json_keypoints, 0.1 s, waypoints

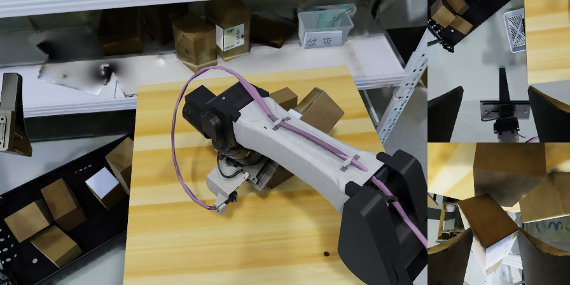R 414 -73 214, 35 -36 -87, 67 74 -3, 58. L 273 347 404, 47 -1 -88, 0 -100 1, 87. Camera -2 -3 794, 59 8 -81, 5 -100 -6
{"right": {"points": [371.9, -29.9, 317.7, 387.8, -101.1, 214.9, 440.1, -43.9, 212.5]}, "left": {"points": [216.8, 348.5, 509.6, 272.8, 293.9, 404.0, 273.0, 400.9, 403.0]}}

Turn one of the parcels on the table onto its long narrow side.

{"right": {"points": [370.8, -30.0, 322.7, 401.5, -85.3, 219.1, 426.3, -58.3, 218.5]}, "left": {"points": [216.8, 348.5, 509.7, 272.9, 293.9, 404.2, 273.1, 400.9, 403.2]}}
